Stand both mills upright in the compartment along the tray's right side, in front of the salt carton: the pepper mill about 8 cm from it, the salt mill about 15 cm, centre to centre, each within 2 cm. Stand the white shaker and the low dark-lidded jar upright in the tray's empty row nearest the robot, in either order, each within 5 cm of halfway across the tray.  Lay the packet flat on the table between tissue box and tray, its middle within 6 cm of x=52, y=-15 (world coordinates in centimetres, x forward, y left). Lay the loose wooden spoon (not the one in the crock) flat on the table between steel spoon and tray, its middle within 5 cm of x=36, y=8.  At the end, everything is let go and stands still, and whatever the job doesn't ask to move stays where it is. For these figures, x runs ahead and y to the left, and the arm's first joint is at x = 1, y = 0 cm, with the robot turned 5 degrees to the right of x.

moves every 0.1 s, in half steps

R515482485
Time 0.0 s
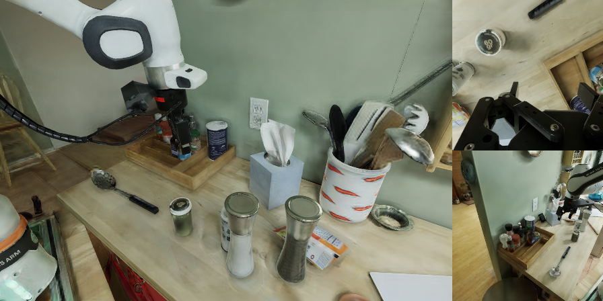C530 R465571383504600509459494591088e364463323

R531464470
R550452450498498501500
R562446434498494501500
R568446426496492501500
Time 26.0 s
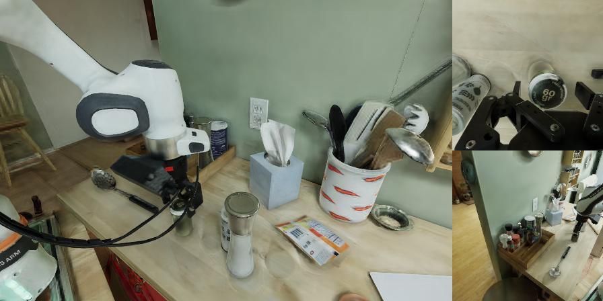C530 R465600353500600500418500558082e376463325

R507508504
R507508504
R506508505
R507506504
R507502502
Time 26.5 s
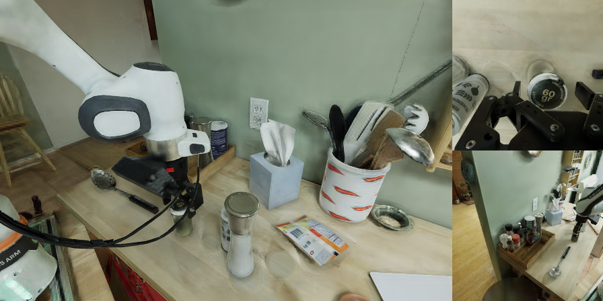C530 R465601354500600500418500557082e377463325

R506500500
R504498499
hold
hold
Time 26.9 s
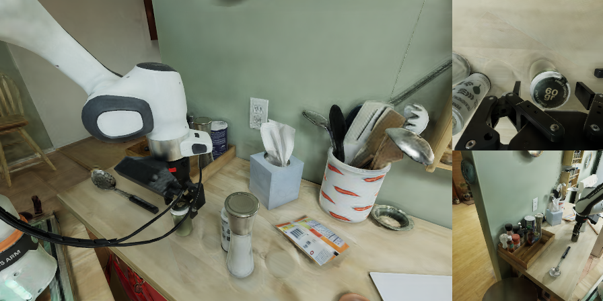C530 R466601354500600500418500557082e378463326

hold
hold
R498498501500500500460
R498498501500500500460
R498498501500500500460
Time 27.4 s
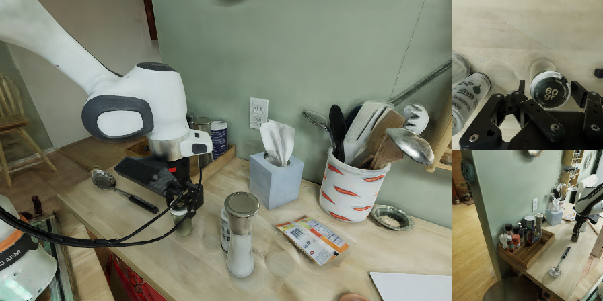C530 R466601354500600500418500557065e378463326

R498498501500500500460
R498498501500500500460
R498500499500500500460
R498500499500500500460
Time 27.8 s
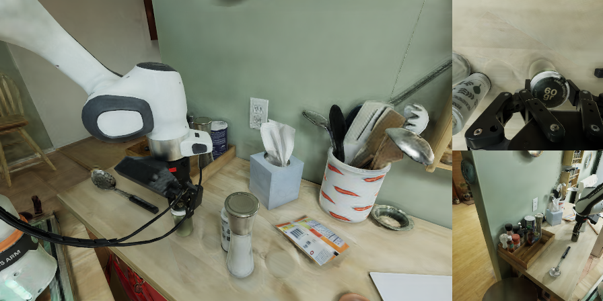C530 R466601354500600500418500557055e378463326

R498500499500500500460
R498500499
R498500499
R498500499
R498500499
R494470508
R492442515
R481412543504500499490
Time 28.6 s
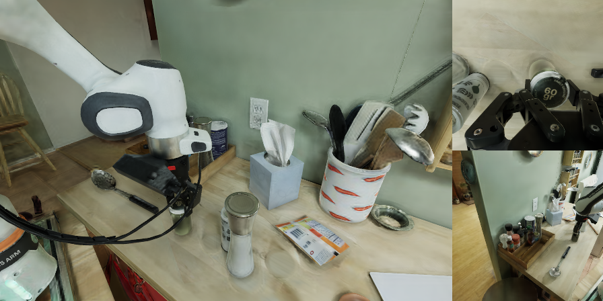C530 R465599354499600500418499557055e375463325

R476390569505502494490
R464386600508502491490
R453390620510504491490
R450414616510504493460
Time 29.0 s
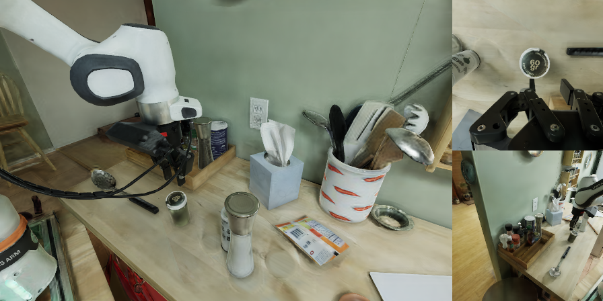C530 R461584368503600504417500556039e365464319

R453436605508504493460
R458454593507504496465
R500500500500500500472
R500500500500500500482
